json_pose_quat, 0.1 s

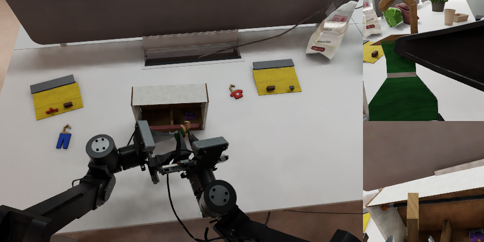R 441 -21 184, 97 25 4, 25 -89 -38, 24. L 444 6 136, 26 -97 -4, -97 -26 0, 43. Camera 155 7 756, 50 -3 -87, -8 -100 0
{"right": {"position": [0.441, -0.021, 0.184], "rotation": [0.229, -0.691, 0.047, -0.684], "gripper": 0.024}, "left": {"position": [0.444, 0.006, 0.136], "rotation": [0.424, 0.572, -0.438, 0.549], "gripper": 0.043}}

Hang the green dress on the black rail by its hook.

{"right": {"position": [0.441, -0.022, 0.184], "gripper": 0.023}, "left": {"gripper": 0.000}}
